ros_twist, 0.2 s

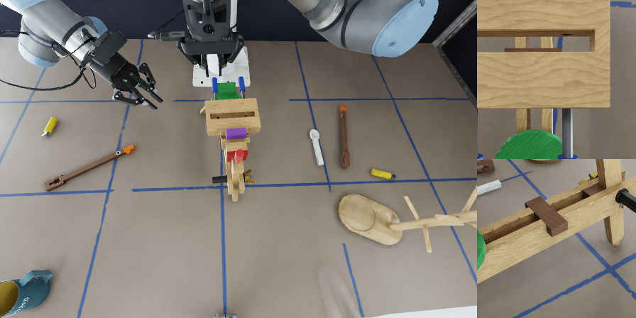R 402 -191 229, 31 64 -71, 86 -50 -7, 27. L 414 -14 354, -10 0 -99, 5 -100 -1, 28. Camera 807 5 703, -41 7 -91, 6 100 5

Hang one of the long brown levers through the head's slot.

right_twist: {linear: {x: 0.014, y: -0.016, z: -0.018}, angular: {x: -0.12, y: -0.06, z: 0.06}}
right_gripper: {position: 0.027}
left_twist: {linear: {x: -0.001, y: 0.000, z: -0.002}, angular: {x: 0.00, y: 0.00, z: 0.00}}
left_gripper: {position: 0.027}
